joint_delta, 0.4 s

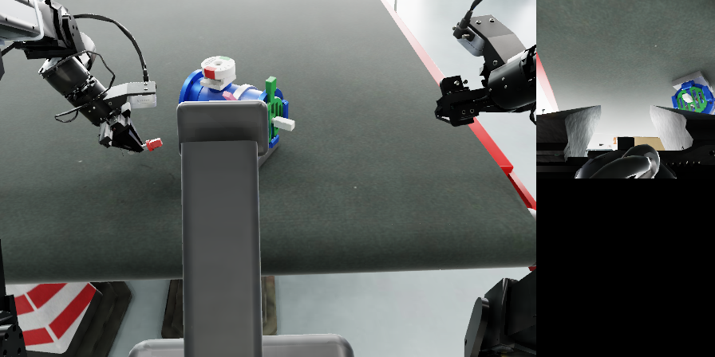R joints -23 68 54 -39 -27 -31, 314 -296 202, 64 21 -74, -30 95 2, 60. L joints 5 130 101 -60 27 82, 441 206 64, 5 -46 -89, 98 20 -5, 10. Camera -163 -18 507, 75 -2 -66, -3 -100 -1

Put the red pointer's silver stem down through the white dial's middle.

R535489446578396492469 L485430396565616512490
